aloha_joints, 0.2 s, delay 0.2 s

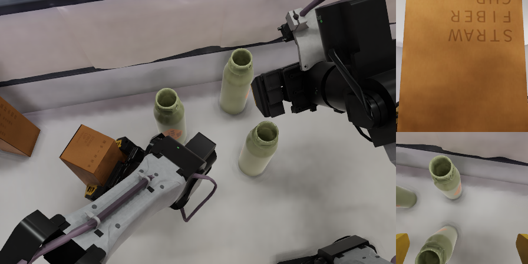R joints 10 71 81 -66 0 0, 293 -178 276, 55 10 -83, 17 -98 0, 93. L joints -48 98 57 -70 -53 69, 251 158 110, 45 70 -55, -82 57 5, 66. Camera 46 18 802, 34 -6 -94, -18 -98 0
[-0.832, 1.710, 1.001, -1.217, -0.931, 1.198, 0.70, 0.174, 1.236, 1.411, -1.160, 0.003, 0.003, 0.99]

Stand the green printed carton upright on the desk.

[-0.838, 1.710, 0.999, -1.212, -0.982, 1.176, 0.62, 0.174, 1.236, 1.411, -1.160, 0.003, 0.003, 1.00]
